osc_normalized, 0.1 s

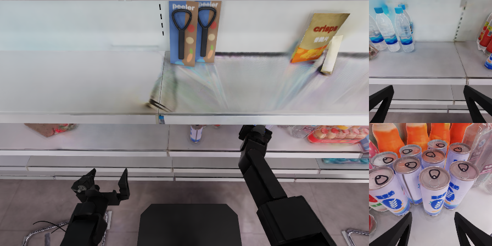R 556 -275 110, 79 -40 -46, -45 -89 0, 59. L 347 265 187, 94 1 -35, 1 -100 -1, 99. Base. Camera 218 23 717, 51 0 -86, 0 -100 0

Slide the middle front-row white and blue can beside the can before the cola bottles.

[0.046, -0.014, 0.015, -0.002, -0.007, 0.000, -0.19, 0.000, 0.000, 0.000, 0.000, 0.000, 0.000, -0.98, 0.000, 0.000, 0.000]
